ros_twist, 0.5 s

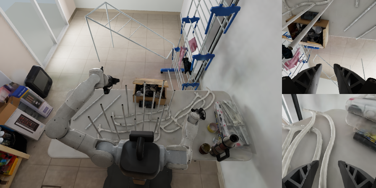R 518 -553 75, 62 -56 -55, -67 -74 0, 36. L 463 217 540, 55 -16 -82, 0 98 -19, 21. Camera -193 -2 1379, 56 2 -83, 6 -100 1

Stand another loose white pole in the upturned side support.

right_twist: {linear: {x: 0.000, y: 0.000, z: 0.000}, angular: {x: 0.00, y: 0.00, z: 0.00}}
right_gripper: {position: 0.036}
left_twist: {linear: {x: -0.014, y: 0.152, z: -0.046}, angular: {x: -0.53, y: 0.17, z: 0.45}}
left_gripper: {position: 0.022}
